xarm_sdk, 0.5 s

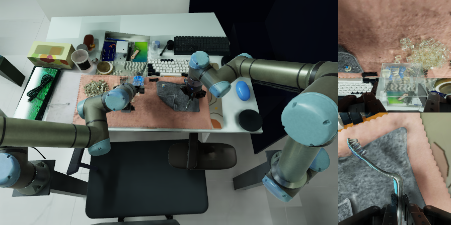R 365 -167 41, 0 0 -100, -41 -91 0, 11. L 395 127 117, 64 -5 -77, 8 100 0, 64. Camera -164 -25 1031, 41 -2 -91, -4 -100 0
right.set_servo_cartesian([365.3, -167.4, 41.4, -179.8, 0.0, -24.2])
right.set_gripper_position(107)
left.set_servo_cartesian([395.3, 127.2, 117.1, -179.9, 39.9, 175.4])
left.set_gripper_position(622)

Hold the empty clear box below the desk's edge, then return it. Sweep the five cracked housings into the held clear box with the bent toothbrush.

right.set_servo_cartesian([365.2, -168.0, 36.2, -179.9, 0.1, -24.2])
right.set_gripper_position(0)
left.set_servo_cartesian([540.7, 191.3, 127.8, -180.0, 39.9, 174.8])
left.set_gripper_position(422)
